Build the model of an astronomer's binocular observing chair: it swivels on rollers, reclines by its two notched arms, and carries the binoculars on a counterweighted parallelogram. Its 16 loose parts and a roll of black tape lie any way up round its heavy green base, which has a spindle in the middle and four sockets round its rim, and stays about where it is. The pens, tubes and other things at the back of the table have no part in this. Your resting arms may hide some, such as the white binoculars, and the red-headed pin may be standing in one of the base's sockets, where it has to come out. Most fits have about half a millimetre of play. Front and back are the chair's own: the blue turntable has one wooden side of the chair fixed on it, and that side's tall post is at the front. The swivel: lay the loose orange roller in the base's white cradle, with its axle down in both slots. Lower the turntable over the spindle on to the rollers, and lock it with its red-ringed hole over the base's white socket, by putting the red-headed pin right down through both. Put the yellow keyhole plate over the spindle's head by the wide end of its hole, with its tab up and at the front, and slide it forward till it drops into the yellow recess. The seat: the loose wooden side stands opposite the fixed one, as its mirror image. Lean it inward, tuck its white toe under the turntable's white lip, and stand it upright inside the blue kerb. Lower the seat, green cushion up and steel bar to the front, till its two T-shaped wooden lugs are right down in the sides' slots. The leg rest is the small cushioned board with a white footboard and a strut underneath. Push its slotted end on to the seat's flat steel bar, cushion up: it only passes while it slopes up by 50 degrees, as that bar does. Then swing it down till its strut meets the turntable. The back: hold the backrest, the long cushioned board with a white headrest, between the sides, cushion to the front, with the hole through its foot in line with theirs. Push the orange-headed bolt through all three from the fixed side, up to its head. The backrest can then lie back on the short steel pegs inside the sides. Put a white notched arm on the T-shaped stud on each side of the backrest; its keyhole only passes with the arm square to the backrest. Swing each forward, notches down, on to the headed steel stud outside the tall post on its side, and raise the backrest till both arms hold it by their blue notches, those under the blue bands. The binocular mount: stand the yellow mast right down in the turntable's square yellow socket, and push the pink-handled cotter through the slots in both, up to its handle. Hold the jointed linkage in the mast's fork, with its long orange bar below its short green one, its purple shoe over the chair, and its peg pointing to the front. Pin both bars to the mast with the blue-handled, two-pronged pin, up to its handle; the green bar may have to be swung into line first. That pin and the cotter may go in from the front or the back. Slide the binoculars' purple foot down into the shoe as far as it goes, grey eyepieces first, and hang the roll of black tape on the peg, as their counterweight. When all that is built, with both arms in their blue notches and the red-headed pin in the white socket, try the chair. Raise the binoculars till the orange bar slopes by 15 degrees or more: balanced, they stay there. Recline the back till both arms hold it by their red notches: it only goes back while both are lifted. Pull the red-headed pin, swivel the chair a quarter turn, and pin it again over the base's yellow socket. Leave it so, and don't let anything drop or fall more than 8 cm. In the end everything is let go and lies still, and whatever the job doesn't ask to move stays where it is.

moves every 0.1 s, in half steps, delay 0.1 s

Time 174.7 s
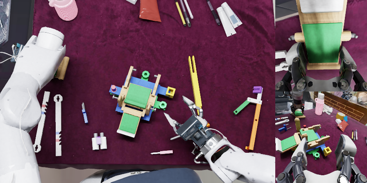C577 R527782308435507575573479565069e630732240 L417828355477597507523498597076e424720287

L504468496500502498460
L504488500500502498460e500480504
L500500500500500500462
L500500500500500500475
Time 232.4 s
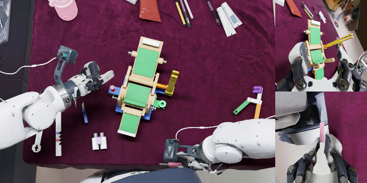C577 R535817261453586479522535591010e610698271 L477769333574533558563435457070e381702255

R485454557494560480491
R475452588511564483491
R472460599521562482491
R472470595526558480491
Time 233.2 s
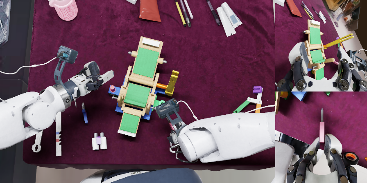C577 R531810293492594532594496535010e599700279 L477769333574533558563435457070e381702255

R470524549539546483491e356532560
R473518560551554490491e363554545
R472516556560562501491e368572533
R466512553567566509491e361580523
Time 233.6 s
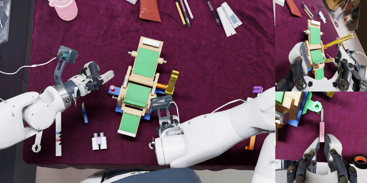C577 R527813300505587548599489511010e582707287 L477769333574533558563435457070e381702255

R479526542561560509491e371582512
R492542529551550508491e388582499
R495534506520520502491
R500512502
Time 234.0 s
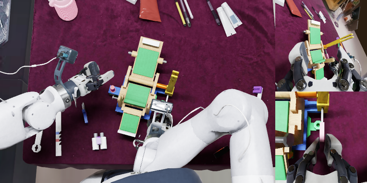C577 R523818307520568571597498475010e562720289 L477769333574533558563435457070e381702255

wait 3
R500498500502498500491
R500498500
R500498500e470474500
R500500502e458464499
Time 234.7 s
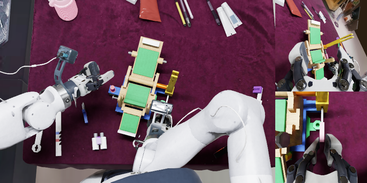C577 R523819307520567571596498474010e560721289 L477769333574533558563435457070e381702255

R500496506
R504500504
Re466472497
Re455466496
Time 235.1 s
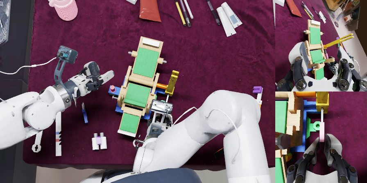C577 R523819308520567572597498474010e556717289 L477769333574533558563435457070e381702255

R498496504
R502498504
hold
Re471480494
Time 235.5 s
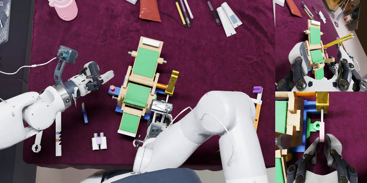C577 R523819308520567572597498475010e553714288 L477769333574533558563435457070e381702255

R500500504e473480494
R501498510
R503500510
R503500508
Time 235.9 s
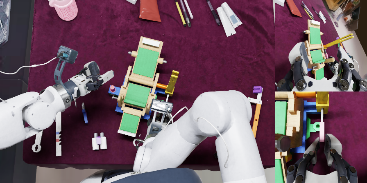C577 R523819309520567572597498475010e550712288 L477769333574533558563435457070e381702255

R503500512
R505500514
R505500514
R503498514
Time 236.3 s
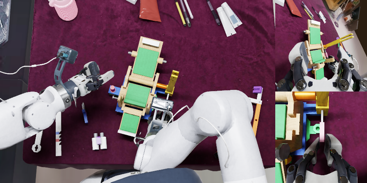C577 R524819310520567572597498475010e550711288 L477769333574533558563435457070e381702255

R503498516
R503498514
R503498514
R503500516
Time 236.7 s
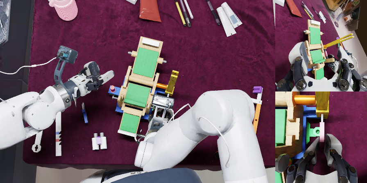C577 R524819312520567572597498475010e551711288 L477769333574533558563435457070e381702255

R503500514
R503498514
R503498514
R503498514
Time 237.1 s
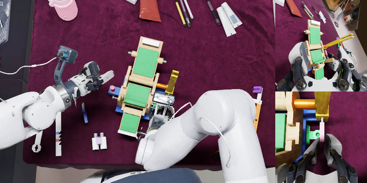C577 R525819314520567572597498475010e552710288 L477769333574533558563435457070e381702255

R503500514
R503500516
R503498512
R501498508
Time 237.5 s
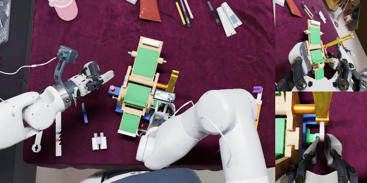C577 R526819317520567572597498475010e552710288 L477769333574533558563435457070e381702255

hold
hold
hold
hold
hold
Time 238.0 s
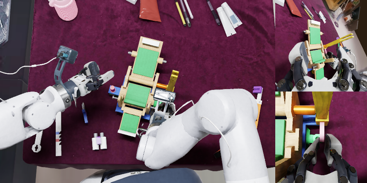C577 R526819317520567571597498475010e553709288 L477769333574533558563435457070e381702255

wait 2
R500498502502500502514
R500498502502500502512
R500500502502500500510
hold
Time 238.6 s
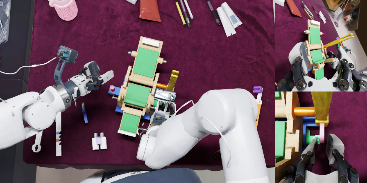C577 R526819317520566572597499475020e552709288 L477769333574533558563435457070e381702255

hold
hold
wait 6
R502500498 L479490484500500500474
R504500494 L457480465500500500474
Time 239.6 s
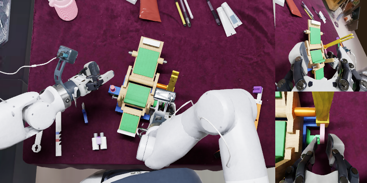C577 R526819317520566572597499474020e552709288 L476769332574534558563435457066e380702253

R501496484 L432496451491480493482
R500492476 L421514444481462484500
R496488472 L416540435470450476500
R496484474 L419548436468444475500
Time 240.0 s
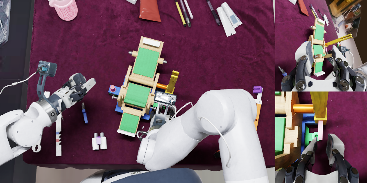C577 R526818314520566572597499474020e552709288 L460769322563533570563425479044e375702236

R518480476 L423556436468442475500
R540478479 L425556438468442475500
R569476486 L427558438466444475500
R583474489e530448498 L429556440468444475500
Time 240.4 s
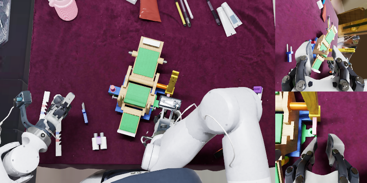C577 R531814310519566573597499475020e554705288 L446779313540540583550415517044e373702226

R557458485498500502500e515432491 L429556442468442475500
R521438482498498504500 L429558440468442475500
R473420486497494514531 L431554441470442474500
R443408493494492525531 L433554443470442474500
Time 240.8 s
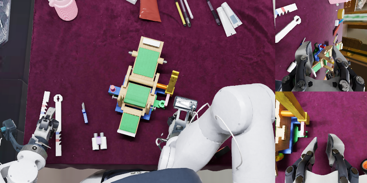C577 R538803307515568571597503476031e561691285 L428791300509556582514417554044e372701222

R426398500494490531521e545396458 L437552445470444472500
R418392503495490533500e552402452 L440550447470444472500
R412392503495490535500 L446546448472442472500
R410394505497488536500 L452544454476442472500
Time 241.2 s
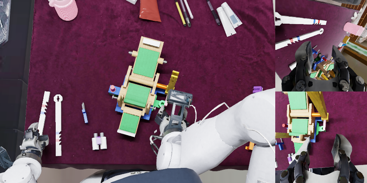C577 R524787306498573568596521481051e569676279 L417801290492571570477431568044e372701220

R402406510499488540500 L460540457478444472500
R395416513499488542500 L465540459478444472500
R383438519502488548500 L481534463481442469500
R376456528506488554500 L494530470485442467500
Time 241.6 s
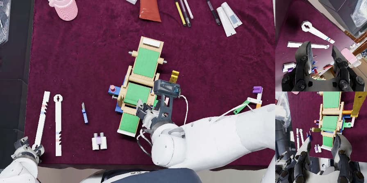C577 R500767309467567566585552490051e578672275 L409811279483587547431456557044e372701220

R378484532508490555500 L526522476491444465500
R381498538510492555500 L549518480497444464500
R396508559516500555500 L577514480499446462500
R410510579522508554500e448620550 L587512479501446462500
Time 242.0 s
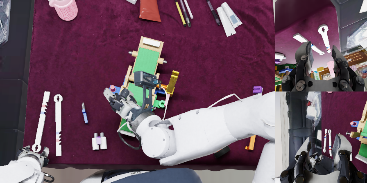C577 R475763318440540569557582502051e573685283 L417815274490592537404481521044e373703225

R448514601521524540500e449614536 L573518488504458470500
R483516566510520519500 L544518492501480482500
R488506573509524517500 L542530495498470480500e503576442
R487504591507526513500 L530526496499472484500e503568444
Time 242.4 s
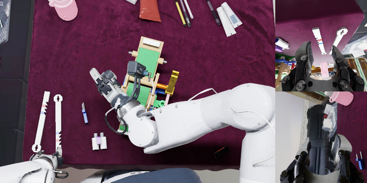C577 R469764332443520580541591506051e566700288 L427816273496593537400493506044e373708229

R488510599502526506500 L520522494499476486500e504556446
R495502559500514502500 L505516494499480490500e502540450
R497498518 L495510492500484496500e501524462
L492506495500490498500e500512478
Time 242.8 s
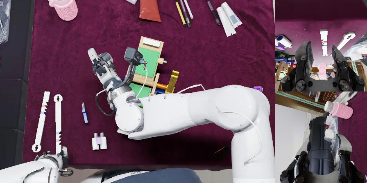C577 R467765347453516587537593503051e560707289 L431819273498593537400499498044e373714224

L496504496
hold
hold
hold
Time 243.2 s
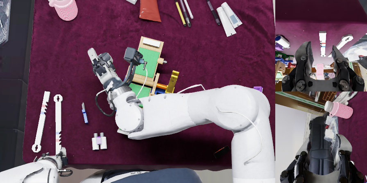C577 R467765347453516587537593503051e560707289 L430819272498593537400499495044e374716222

hold
L499518508
L499532514
L499526512
L501520508
L501522508e509532481
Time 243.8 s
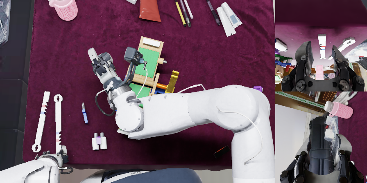C577 R467765347453516587537593503051e560707289 L429824274498593537400499495044e375720221

L501522508e510534477
L498518504
L498512504
L500512504
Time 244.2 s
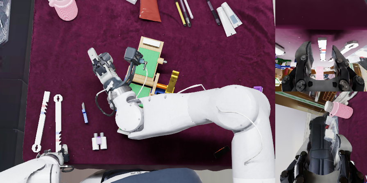C577 R467765347453516587537593503051e560707289 L429828275498593537400499495044e376725218

L500512506e509524481
L502512506e510526477
L500512502
L500508502
